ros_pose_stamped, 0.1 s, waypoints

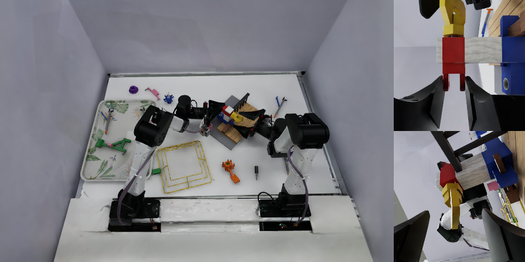R 374 -147 113, 65 76 -6, -35 23 -91, 74. L 441 -70 112, -6 -100 0, 0 -1 -100, 27. Camera -173 54 959, 50 0 -87, -1 -100 0
right_pose: {position: {x: 0.3736, y: -0.1466, z: 0.1133}, orientation: {x: -0.614, y: 0.389, z: -0.097, w: 0.680}}
right_gripper: {position: 0.0742}
left_pose: {position: {x: 0.4408, y: -0.0695, z: 0.1120}, orientation: {x: -0.022, y: -0.705, z: 0.709, w: 0.020}}
left_gripper: {position: 0.0268}

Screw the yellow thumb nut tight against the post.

right_pose: {position: {x: 0.3732, y: -0.1502, z: 0.1140}, orientation: {x: -0.613, y: 0.390, z: -0.091, w: 0.682}}
right_gripper: {position: 0.0755}
left_pose: {position: {x: 0.4389, y: -0.0724, z: 0.1119}, orientation: {x: -0.023, y: -0.705, z: 0.708, w: 0.023}}
left_gripper: {position: 0.0000}
